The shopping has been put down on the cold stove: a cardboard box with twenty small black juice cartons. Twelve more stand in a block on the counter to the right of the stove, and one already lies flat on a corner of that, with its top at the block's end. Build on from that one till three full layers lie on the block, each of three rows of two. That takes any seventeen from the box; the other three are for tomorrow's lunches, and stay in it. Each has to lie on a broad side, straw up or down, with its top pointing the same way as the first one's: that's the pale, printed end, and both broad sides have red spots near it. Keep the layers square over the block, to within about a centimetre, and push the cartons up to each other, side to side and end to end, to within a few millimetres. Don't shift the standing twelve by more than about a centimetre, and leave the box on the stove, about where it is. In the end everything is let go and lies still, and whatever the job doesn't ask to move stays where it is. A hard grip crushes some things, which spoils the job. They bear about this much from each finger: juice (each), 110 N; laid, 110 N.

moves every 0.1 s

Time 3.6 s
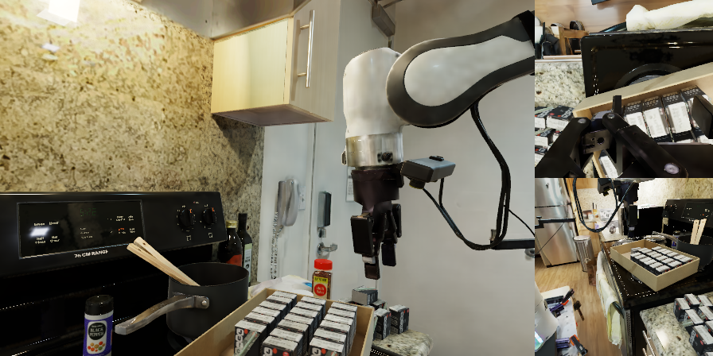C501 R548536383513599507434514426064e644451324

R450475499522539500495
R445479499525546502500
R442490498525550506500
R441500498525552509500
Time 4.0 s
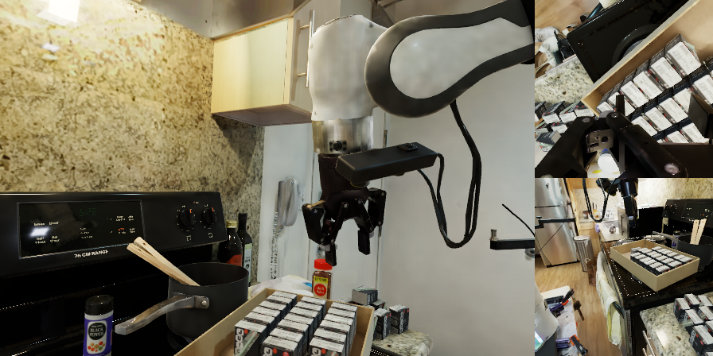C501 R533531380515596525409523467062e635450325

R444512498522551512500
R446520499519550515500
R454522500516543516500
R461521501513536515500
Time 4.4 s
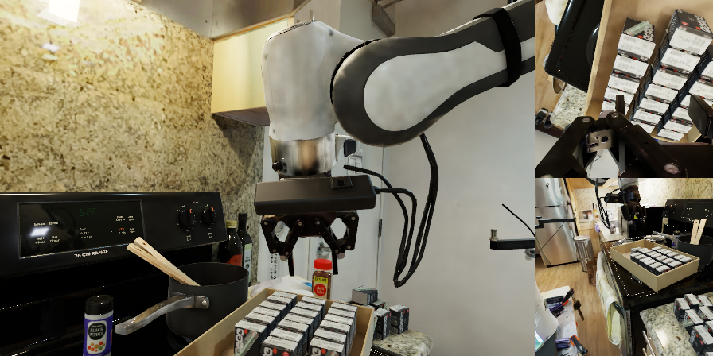C501 R519538377517592535402511517062e624451329

R472514503510526511500
R480508503507518508500
R486501504505511505500
R490497504503506503500
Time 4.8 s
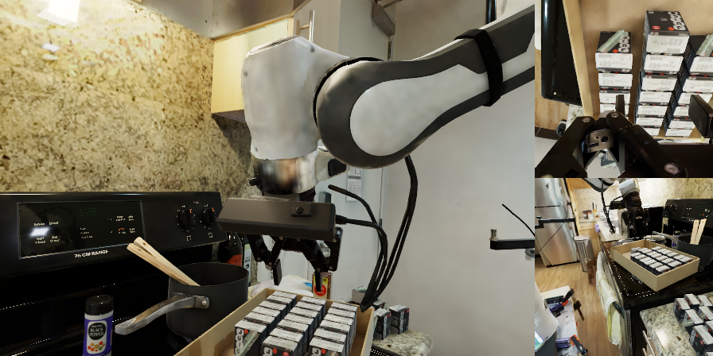C501 R515542377517591538406503535062e619452332

R493496504502503502500
R494496504
R495496504
R495496504
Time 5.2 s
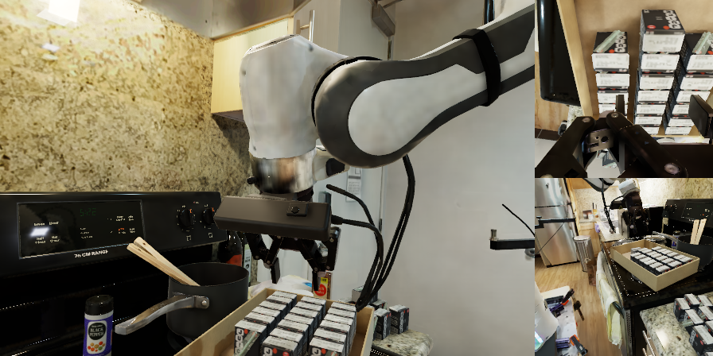C501 R514541377516591539407501536062e619452332

R496497503
R497499502
hold
hold
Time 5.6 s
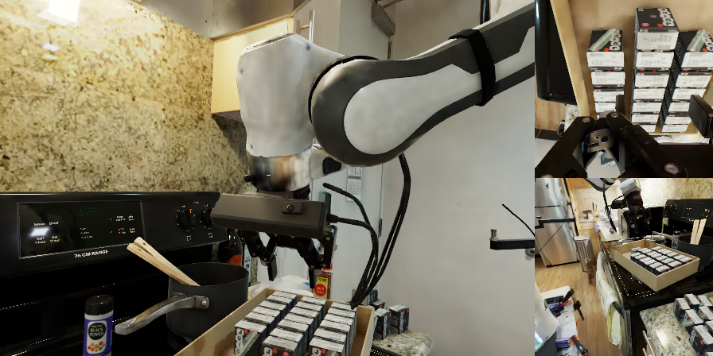C501 R513541378516591539407501537062e618452332

hold
hold
R502499500
R502499500
R502499500
R502499500
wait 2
R498493496505500498500
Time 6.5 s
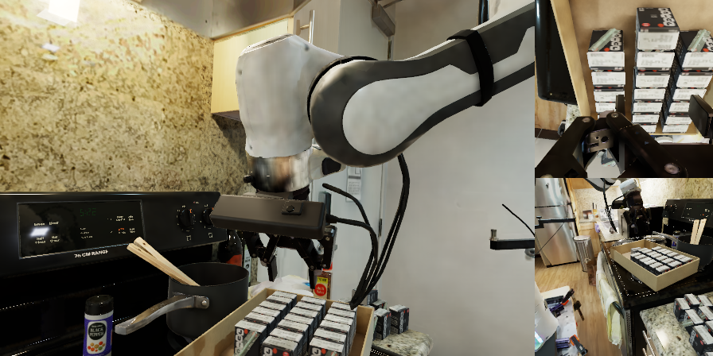C501 R513541378517590539407501537062e617452332

R495487493510500496500
R488492484518500494512
R481502476523500491512
R475523470525500490509
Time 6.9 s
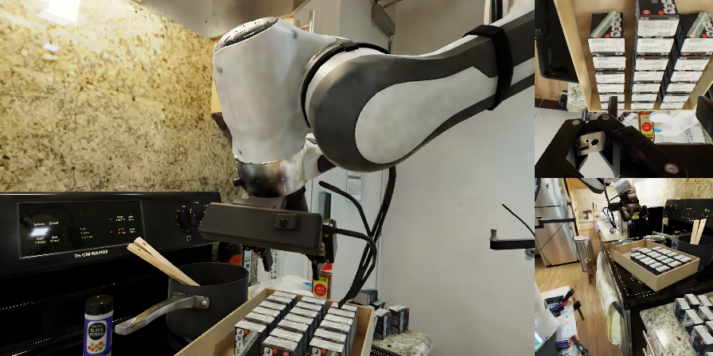C501 R512537374522580556407500537074e613453332

R472540468524500490500
R474548476519501492500
R478548484514502493500
R484537493509502495500
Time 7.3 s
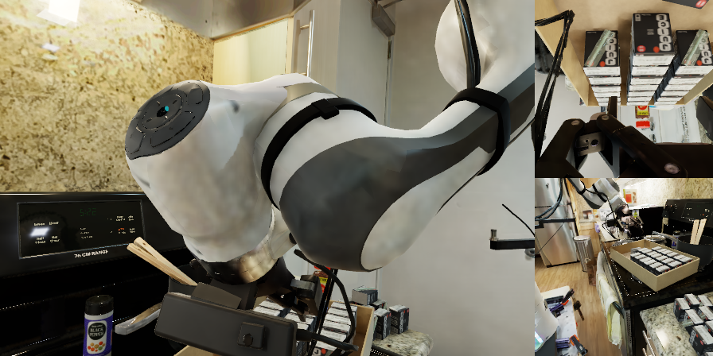C501 R507549367527564572407499536074e598459335

R488526498505502497500
R492513500502501498500
R495505499
R496501498
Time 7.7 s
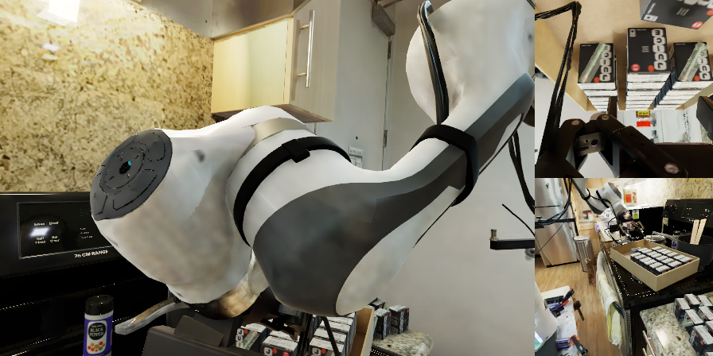C501 R505553367530561573408499538074e592463337

R497500498
R498502497
R499503497
R499503498
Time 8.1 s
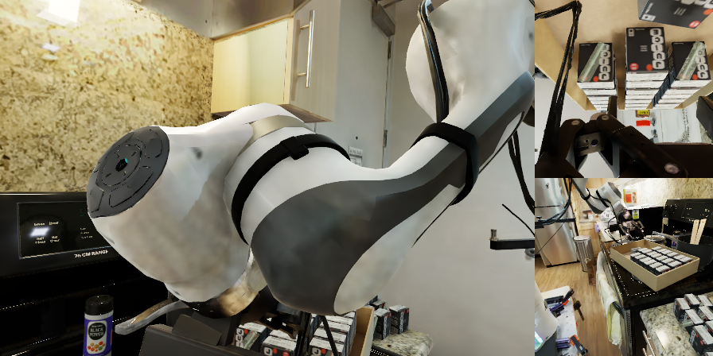C501 R504553366530561574407499538074e591463337

R499503499
hold
hold
hold
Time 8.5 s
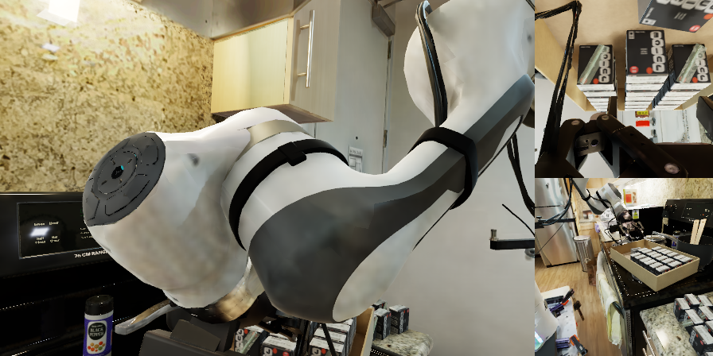C501 R504554366530561574407500538074e591463337

hold
hold
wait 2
R504505501
R507510502
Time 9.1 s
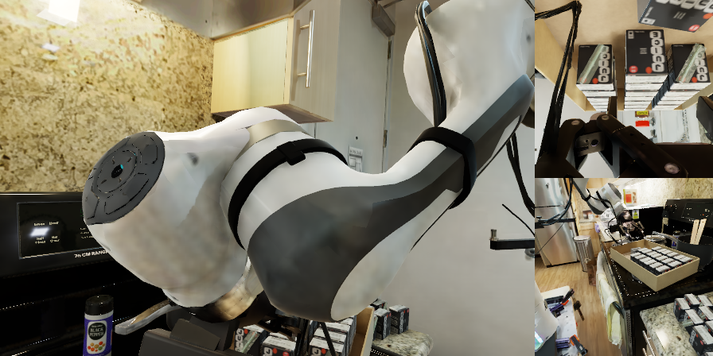C501 R504554366530561574407500538074e591464337

R508516505
R508520507
R507523508
R506523509
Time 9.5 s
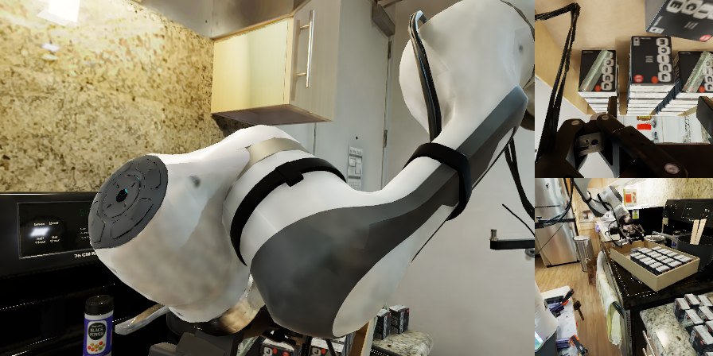C501 R506558368532560573407502538074e590464337

R506523509
R505522510500499503500
R505522510501499503500
R505522511501500503500
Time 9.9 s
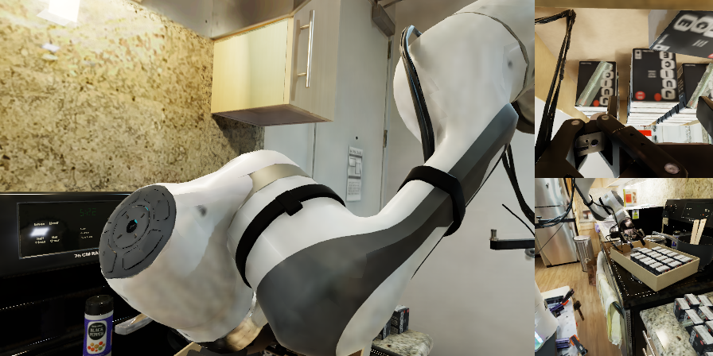C501 R507563370532560573407503538074e589465338

R506524511501500503500
R506526512500500503500
R505524512500500503500
R504522512500500503500
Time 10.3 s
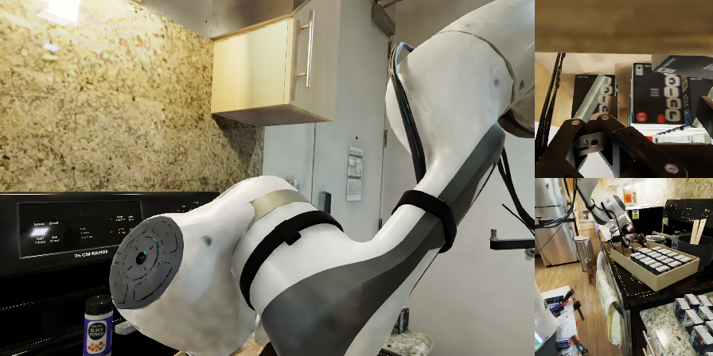C501 R508569373532560573408503538074e587466340

R502515509500499504500
R500510506500499504500
R500505503501499504500
R500503500501500503500
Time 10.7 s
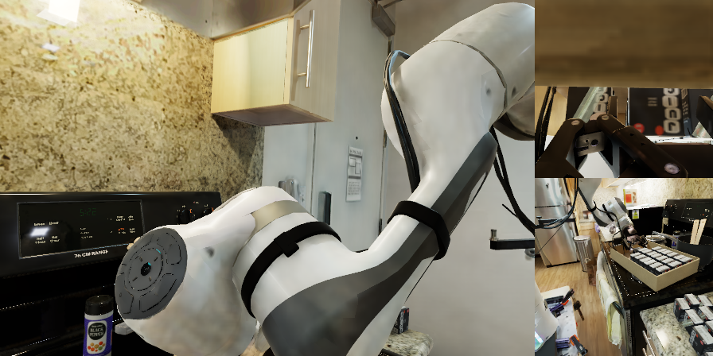C501 R508571375531560573407503538074e587467340

R500501498501500503500
R500500497500500503500
R500500497500500503463
R500500497500500503463
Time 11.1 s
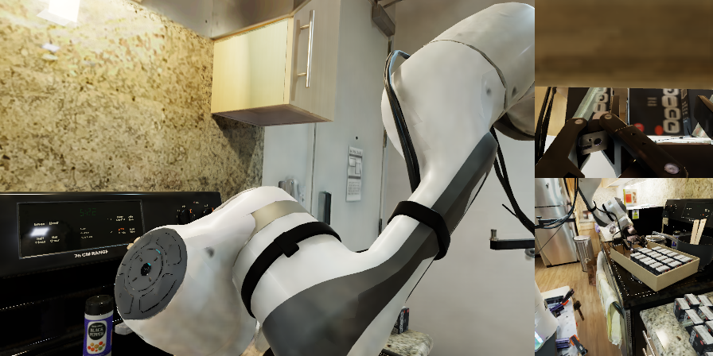C501 R508571375531560573407503537070e587467340

R500500497500500503467
R500500497500500503476
R500500498500500503485
R501500499500500502489
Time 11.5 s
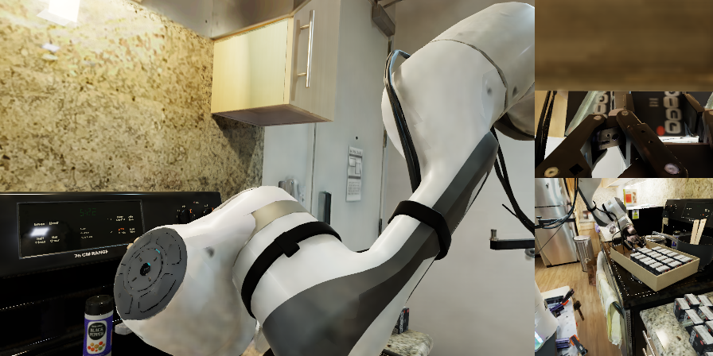C501 R507571374531561573407501538048e587467340

R501500499500499502489
R501500499500499501489
hold
hold
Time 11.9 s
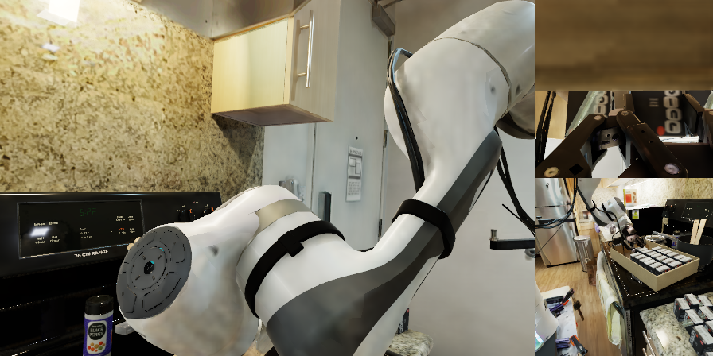C501 R507571374530561573407500537048e587466340

hold
hold
R499495496
R497489492
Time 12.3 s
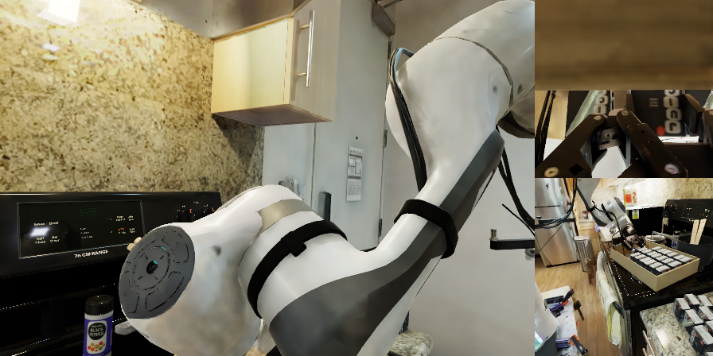C501 R507571373529561573407500537048e588466340

R495474489498500500490
R495459489497499501490
R498441492489498499490
R503429494481496497490
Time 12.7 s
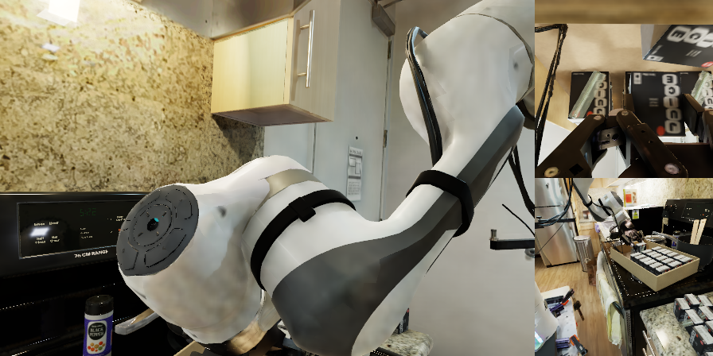C501 R506563370526565571406500535048e593463338

R514424507470491495490
R524424518461486494490
R533433538459480496490
R540443552459477499490
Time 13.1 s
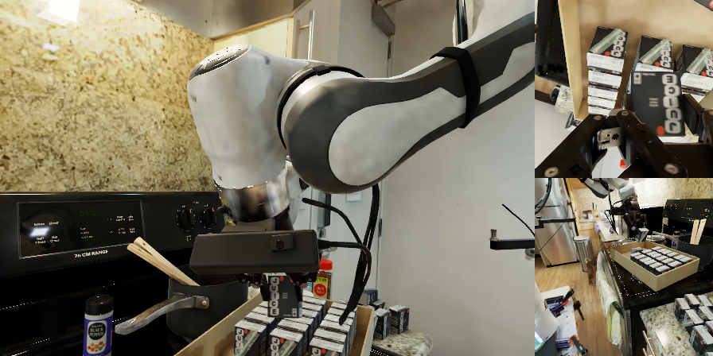C501 R510542375523586546403516519048e610454335

R545461564464475502490
R547474569468473503490
R546489570473472504490
R544498570477471504490
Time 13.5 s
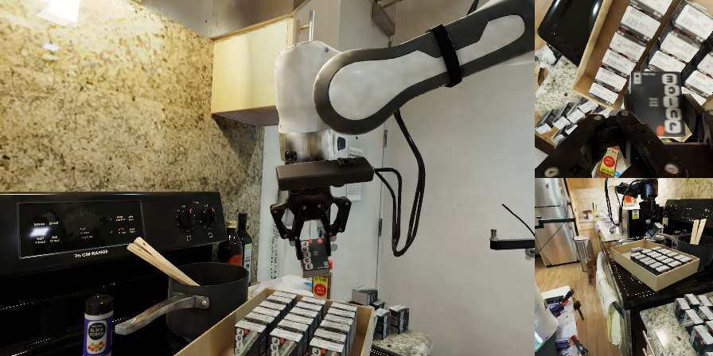C501 R524534399514597522402516490048e623451334

R541506570481471505490
R539510571483471505490
R538511569486472505490
R535511568488473505490
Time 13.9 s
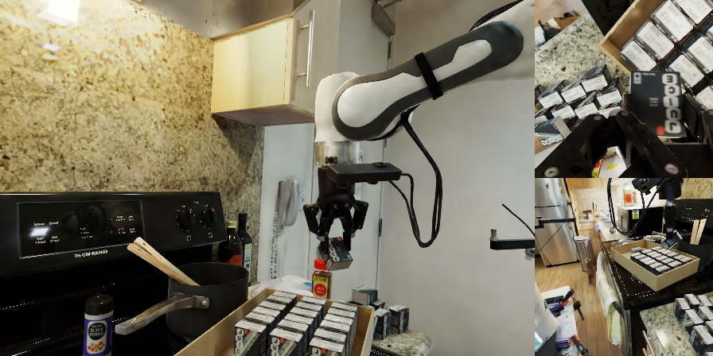C501 R539537421506599509408509463048e625451338

R527509560490476505490
R520506552491479504490
R509502538493484504490
R500498528494488503490
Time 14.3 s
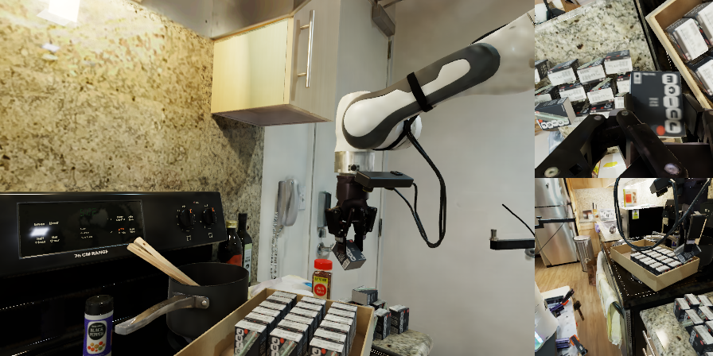C501 R549540436502600504416504446048e625451343

R494497516496492502490
R490496509496495502490
R490495505497497501490
R491495504497498501490
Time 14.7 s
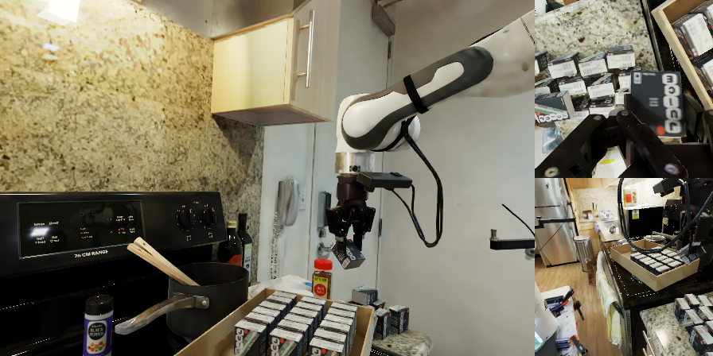C501 R549540438501600503418503443048e624452345

R492495504497498501490
R492496504497498501490
R493496504497498501490
R495497504
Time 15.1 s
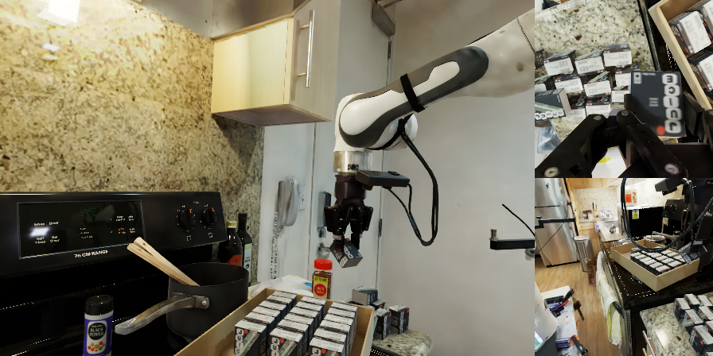C501 R547540438500600501419501442048e623452346

R497498502
R499499501
R500499499
hold
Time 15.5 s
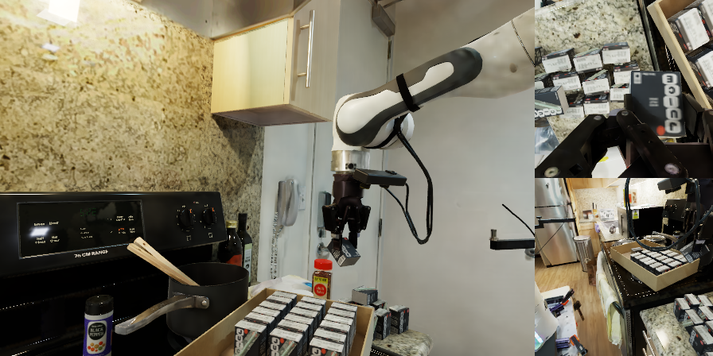C501 R546539439500600500419500441048e622453347

R501499498
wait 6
R511498504500506500490
R521497509499512500490
R533496515498525500490
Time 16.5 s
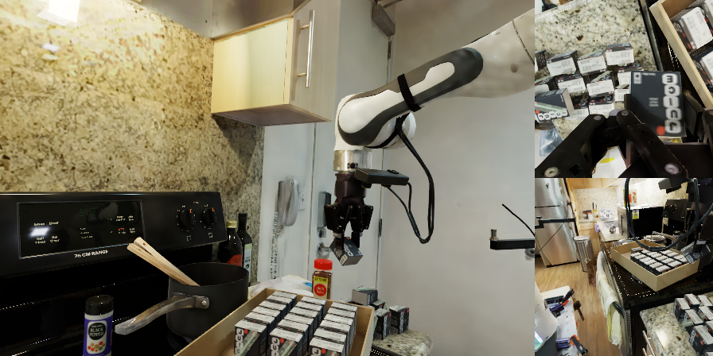C501 R549539441500600499416500446048e623453347

R540497520498536501490
R547503524496547503490
R550509526493554505490
R553521526490557508490
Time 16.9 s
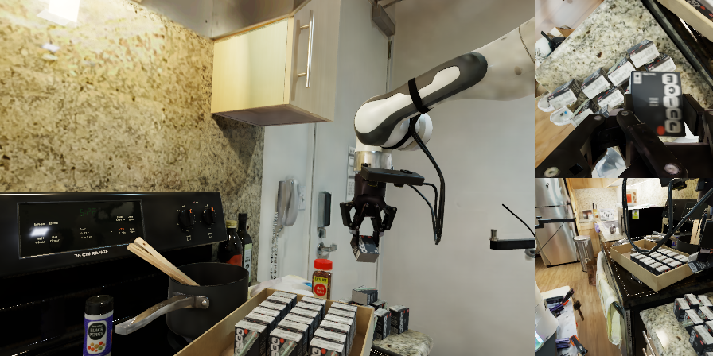C501 R563539449495600495401495489048e625452349

R554530526488558510490
R551543528486556513490
R546552530486555514490
R533557529488545512490
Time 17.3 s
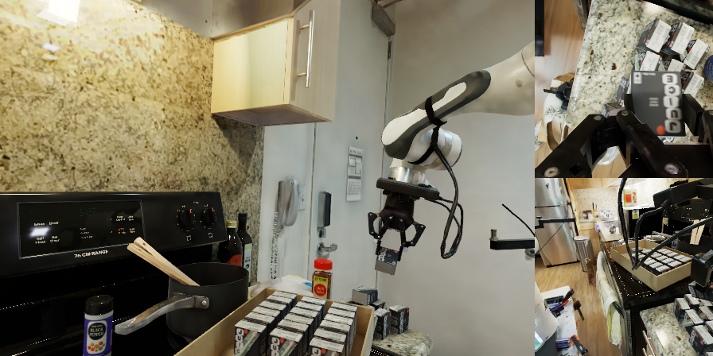C501 R579549457477596487411484543048e627453353

R522559527490537509490
R508547521494524505490
R498536515497515502490
R495521510499509500490
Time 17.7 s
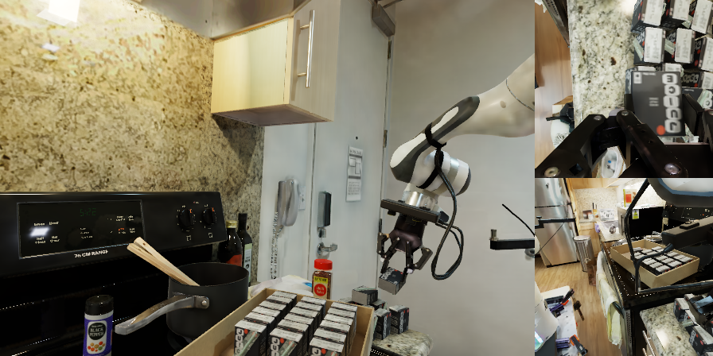C501 R583562462468594487425483564048e626456359

R496511506500506499490
R497505504500504499490
R497504504500503499490
R497504504500503499490
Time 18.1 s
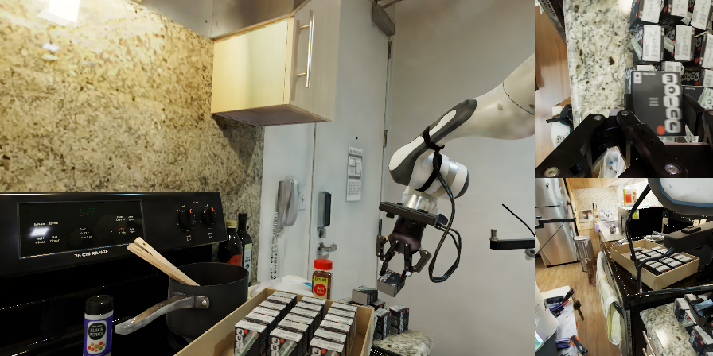C501 R583563462467594487426483565048e625456360

R497504504500503499490
R498504503
R499504503
R501503502
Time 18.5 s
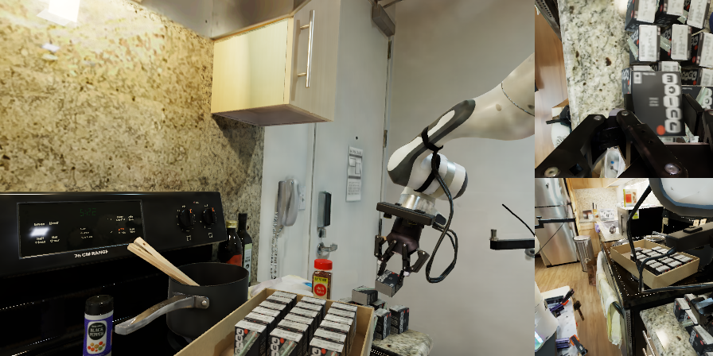C501 R581563463468594488428483567048e625456361

R502502501
R502501501
R502500501
hold
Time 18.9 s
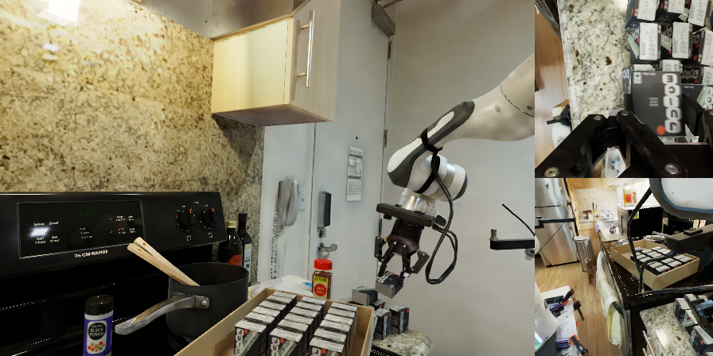C501 R582564463468594488428484567048e625456361

hold
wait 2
R499507502
R498515504
R496521506
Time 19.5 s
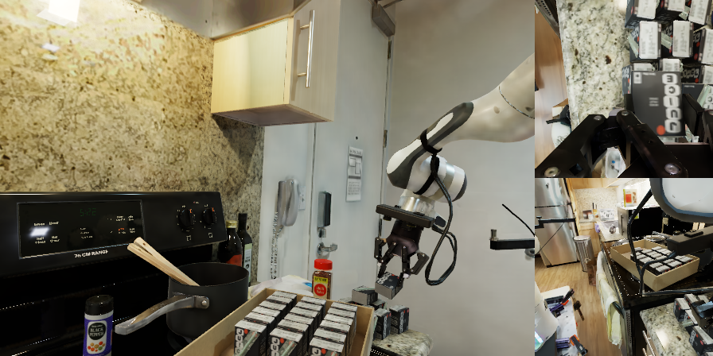C501 R582565464468594488428484567048e625457362

R495525507
R494522507
R493518508
R493512508
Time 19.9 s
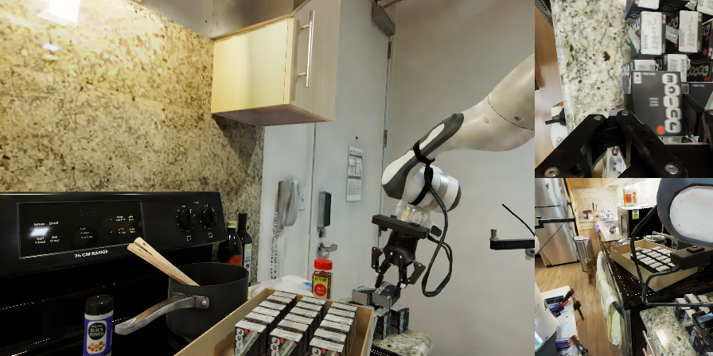C501 R581572465469594488428485568048e623459365

R494507507
R495504505
R496501503
R497500502
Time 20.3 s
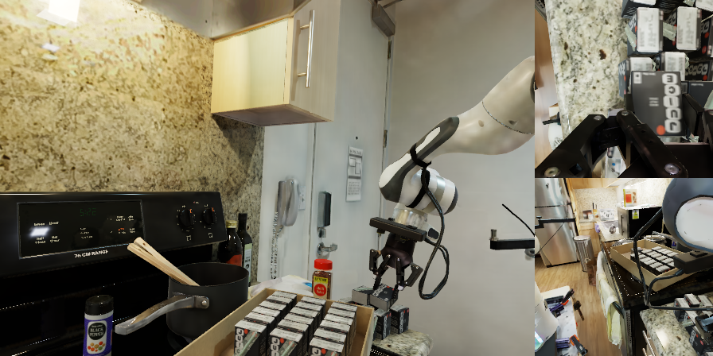C501 R580573466469594488428485568048e622460367

R497500501
R497500501
hold
hold
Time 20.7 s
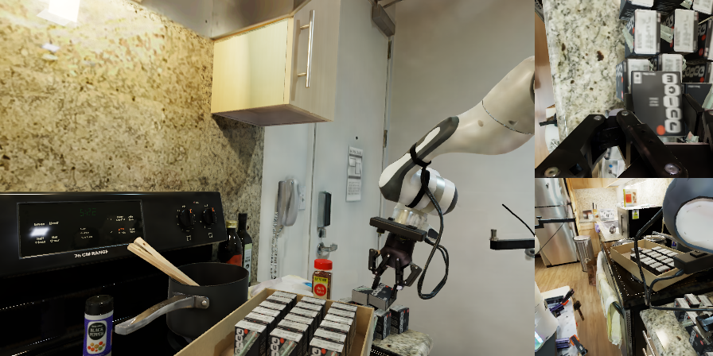C501 R579573466468594488428484567048e622460367

hold
hold
hold
hold
